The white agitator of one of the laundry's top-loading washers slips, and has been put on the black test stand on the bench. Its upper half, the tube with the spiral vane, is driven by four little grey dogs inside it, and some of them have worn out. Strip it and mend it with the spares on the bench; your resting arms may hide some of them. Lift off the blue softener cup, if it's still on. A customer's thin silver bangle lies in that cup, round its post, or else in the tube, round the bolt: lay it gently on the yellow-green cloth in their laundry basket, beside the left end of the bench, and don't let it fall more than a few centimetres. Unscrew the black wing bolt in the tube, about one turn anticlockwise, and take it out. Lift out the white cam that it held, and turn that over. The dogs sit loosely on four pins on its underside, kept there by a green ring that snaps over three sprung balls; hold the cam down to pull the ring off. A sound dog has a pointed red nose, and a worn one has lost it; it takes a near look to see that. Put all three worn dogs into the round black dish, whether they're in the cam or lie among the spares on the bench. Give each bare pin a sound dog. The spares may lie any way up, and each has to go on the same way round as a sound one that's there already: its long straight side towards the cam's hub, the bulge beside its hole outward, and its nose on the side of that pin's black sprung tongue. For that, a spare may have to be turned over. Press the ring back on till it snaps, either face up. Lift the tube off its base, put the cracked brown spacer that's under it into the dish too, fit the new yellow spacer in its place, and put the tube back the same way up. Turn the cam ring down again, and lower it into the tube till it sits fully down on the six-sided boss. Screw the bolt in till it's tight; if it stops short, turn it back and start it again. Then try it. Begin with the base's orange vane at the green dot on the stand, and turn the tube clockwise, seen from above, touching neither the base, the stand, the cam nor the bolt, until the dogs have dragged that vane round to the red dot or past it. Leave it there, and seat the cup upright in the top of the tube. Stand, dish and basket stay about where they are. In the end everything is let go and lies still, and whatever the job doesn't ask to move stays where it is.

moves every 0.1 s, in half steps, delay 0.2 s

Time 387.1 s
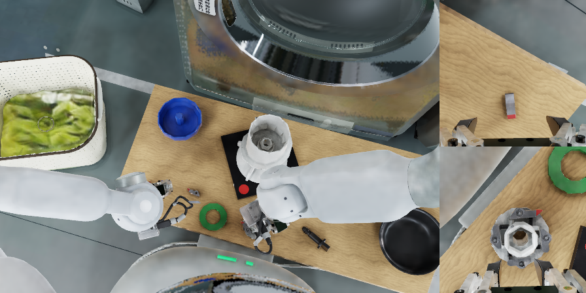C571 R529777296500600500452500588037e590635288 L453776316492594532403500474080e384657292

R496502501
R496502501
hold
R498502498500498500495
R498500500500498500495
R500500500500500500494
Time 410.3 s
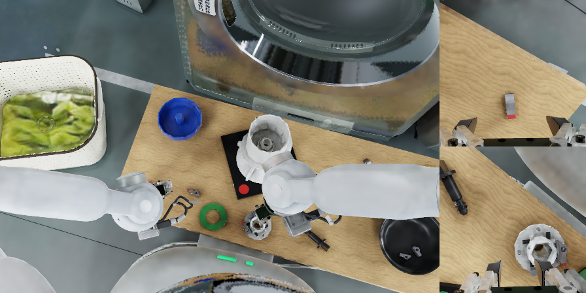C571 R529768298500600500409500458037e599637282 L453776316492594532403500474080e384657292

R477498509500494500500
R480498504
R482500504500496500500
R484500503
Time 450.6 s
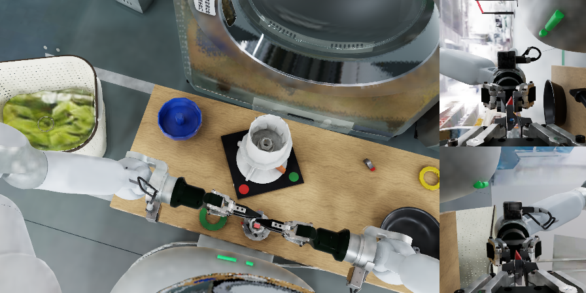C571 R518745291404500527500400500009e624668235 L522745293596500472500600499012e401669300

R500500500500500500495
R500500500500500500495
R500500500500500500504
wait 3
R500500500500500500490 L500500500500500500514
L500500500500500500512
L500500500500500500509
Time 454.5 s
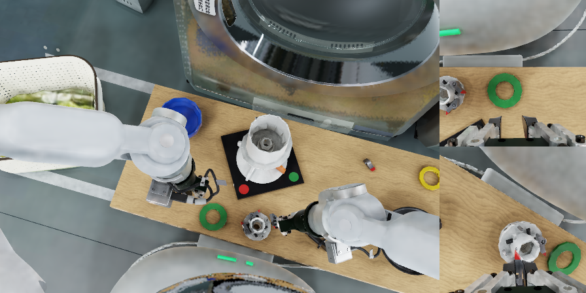C571 R531765293466593510410470468007e626647249 L485744304512599495404513526023e393634306

R495510503498490482494 L497500505504500507500
R503514503497488476494e450486570 L497500503
R495512505497486478494e446480573
R499514504497486476494
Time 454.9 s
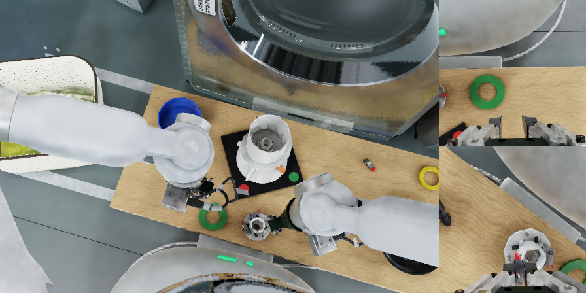C571 R530767293481598505410484461007e618648261 L484744304500600499404501527023e401634312

R502516500494486475494 Le510484506
R497512505495486479494 Le510482506
R495506507498492490494e460480540
R497502505e480478523
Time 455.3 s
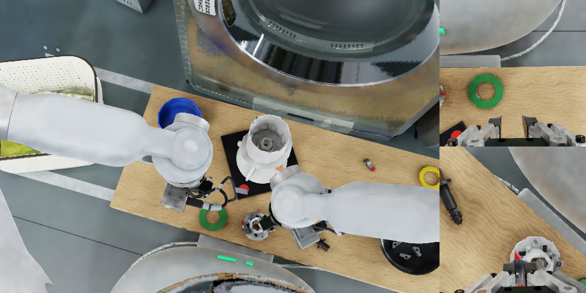C571 R530770293497600500412498453007e608646273 L483744305500600499404500526023e401633312

R504500501
hold
hold
hold
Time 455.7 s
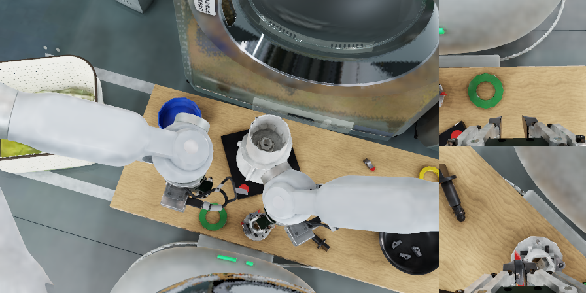C571 R530770294500600500413500451007e604644277 L483743305500600499404500527023e401632312

hold
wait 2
R500510500
R500520500
R502524500
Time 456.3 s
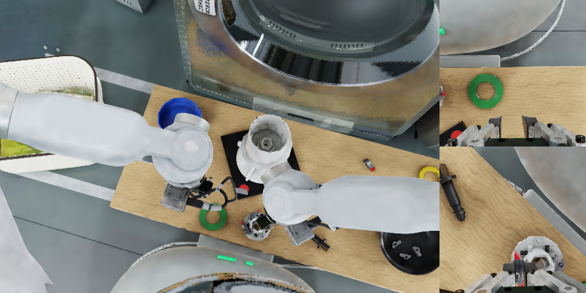C571 R530770294500600500413500451008e603644277 L483743305500600499404500527023e402631313

R502520500e481490516
R502516500e478484519
R505514503
R504516499
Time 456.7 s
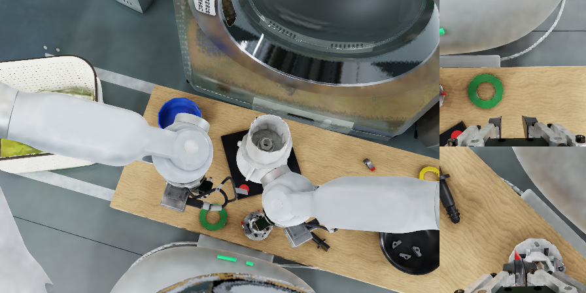C571 R530774293499600500413499451008e602644279 L483743305500600499404500527023e402631313

R502514502
R502514500e486496509
R500514502e484494512
R502510502
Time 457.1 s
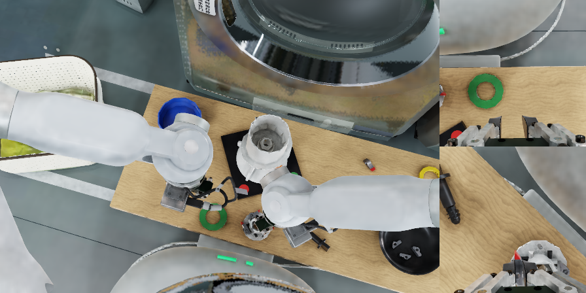C571 R530777293499600500413499451008e600644280 L483743305500600499404500527023e402631313

R504504499
hold
hold
R502502500500500500514
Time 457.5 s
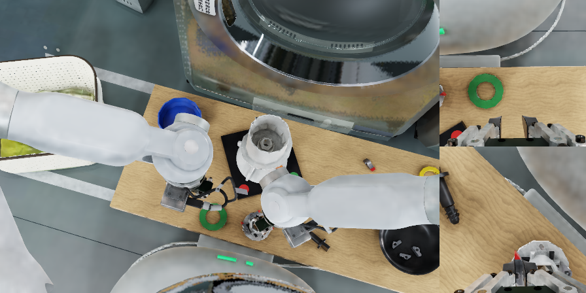C571 R530778294500600500413500451008e598643282 L483743305500600499404500527023e402631313

R502502500500500500506
hold
hold
hold
hold
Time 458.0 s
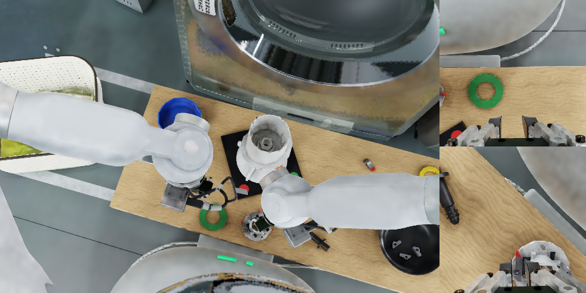C571 R530778294500600500413500451014e598643282 L483743305500600499404500527023e402631313

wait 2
R500480500
R500460502
R501448504
R500448502
R500468500e501470504
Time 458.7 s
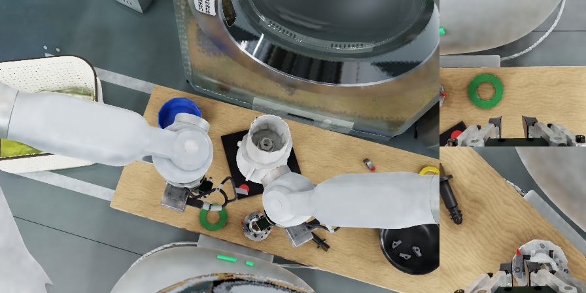C571 R531774294500600500413500451014e599640281 L483743305500600499404500527023e402631313

R498488502e495484505
hold
hold
hold
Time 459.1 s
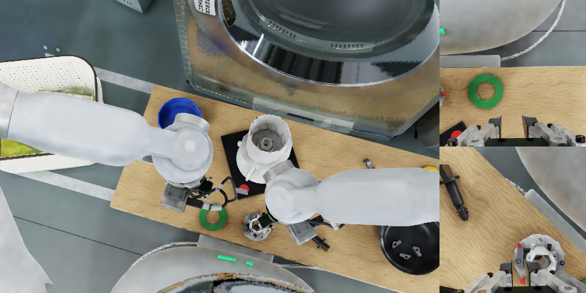C571 R531768294500600500413500451014e600635281 L483743305500600499404500527023e402631313

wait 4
R524502515500500500519
R550506532500500500519
R570508546502502500513
R548506530e507474496
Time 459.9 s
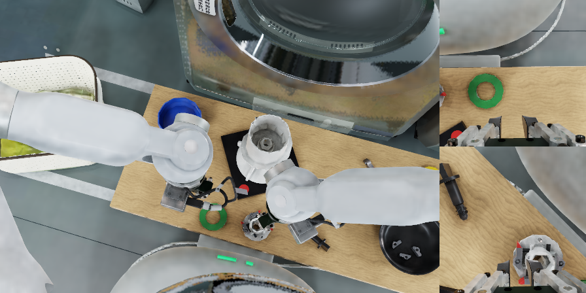C571 R532769295499600499414499450024e601634281 L483743305500600499404500527023e402631313

R547504529e500470500
R555506537
R571508546
R547506529
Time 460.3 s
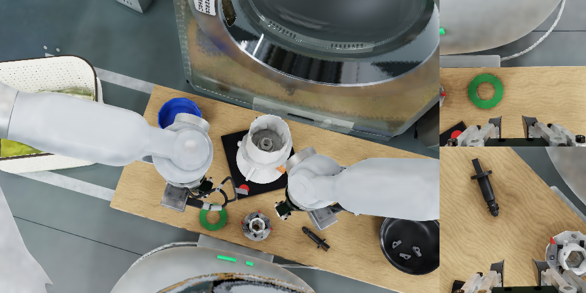C571 R542769302498600500414498450031e603630279 L483743305500600499404500527023e402631313

R547506529504502499500e495474503
R555506535e493468506
R575508545
R547506527
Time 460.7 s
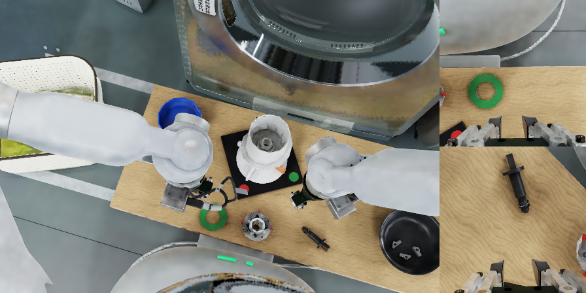C571 R551771308497600501413498450031e605627278 L483743305500600499404500527023e402631313

R547504529
R555504537e491482506
R572506548e489480506
R548504532
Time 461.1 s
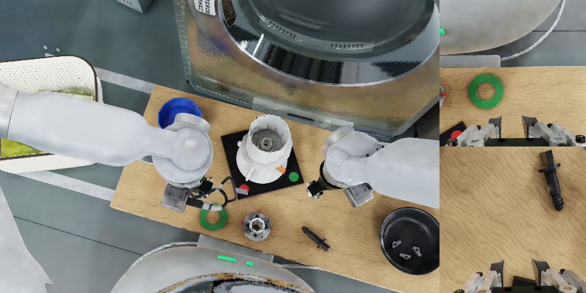C571 R561772314497600501414498450031e605624278 L483743305500600499404500527023e402631313

R545506529504500499500
R553506535
R571508544e490494508
R547506527e482490512
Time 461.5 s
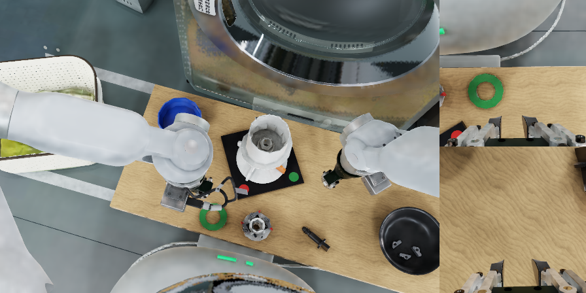C571 R570773321497600502414499449031e604622278 L483743305500600499404500527023e402631313

R548504530
R551506538
R567508543504502499500
R545506527
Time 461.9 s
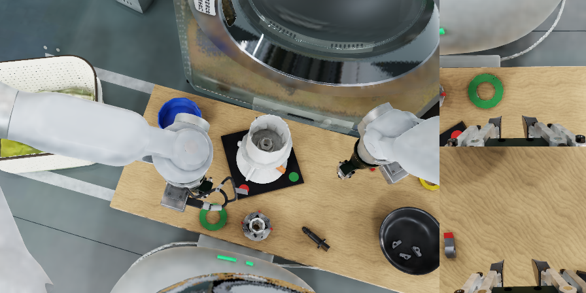C571 R580774327497600502414499450031e602622280 L483743305500600499404500527023e402631313

R537504520e490502508
R535506521e486504511
R538504522
R529504518
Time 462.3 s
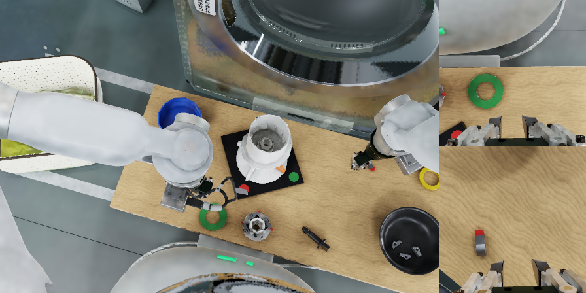C571 R588775333497600503413499450031e602623280 L483743305500600499404500527023e402631313

R521504514
R517504511
R515502511
R514504509
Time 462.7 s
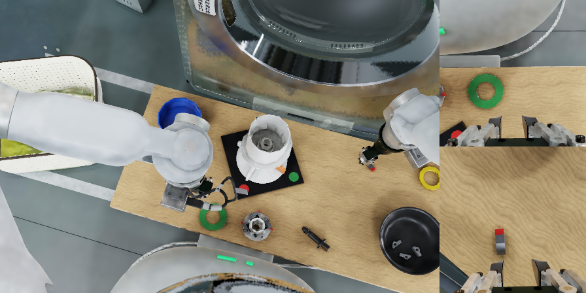C571 R593775336497600504413499450031e601625281 L483743305500600499404500527023e402631313

R516504509
R516504509
R510502506
R505502503
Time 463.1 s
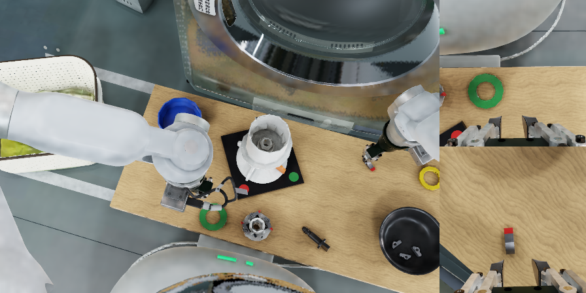C571 R596775338497600504413499450031e600626281 L483743305500600499404500527023e402631313

hold
hold
R504518499502498500495
R506530499502498500495
R507532496
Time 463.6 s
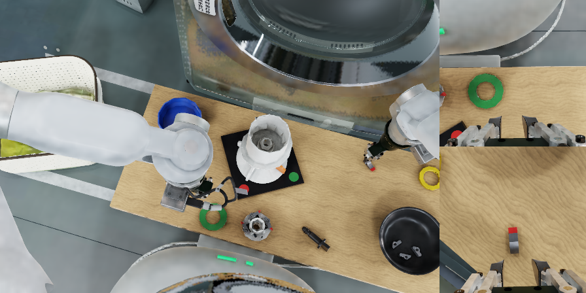C571 R596776338497600504413500450031e600627281 L483743305500600499404500527023e402631313

R506524501
R504514501
R502512502
R500512502
